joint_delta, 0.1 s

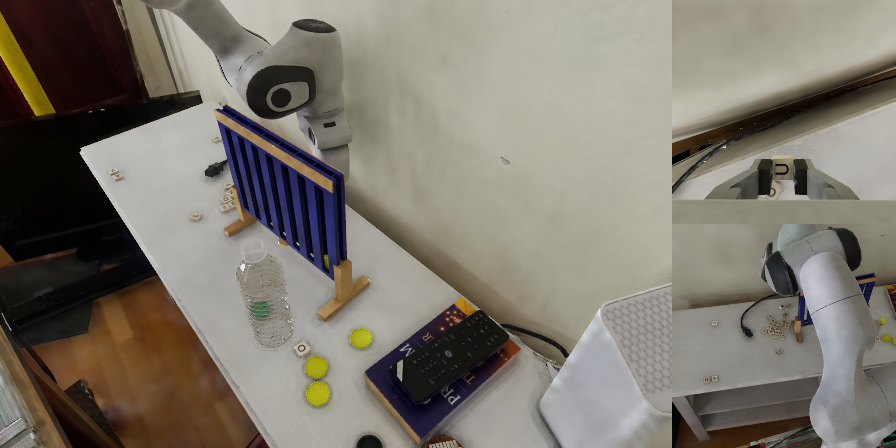R joints 6 65 -12 -87 22 149 55, 662 -68 49, 0 0 -100, -48 -87 0, 17. Camera 193 -576 566, 50 52 -69, 69 -72 -4

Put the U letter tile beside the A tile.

R513476507475485500469496
